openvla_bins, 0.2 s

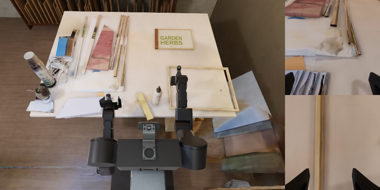R 253 -98 1330, -3 3 100, 100 4 3, 55. L -221 21 1256, -3 -63 78, 100 -3 1, 99. Camera 1208, 2 -49 -87

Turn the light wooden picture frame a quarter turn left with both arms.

120 110 147 107 132 127 126 128 128 128 128 128 128 252
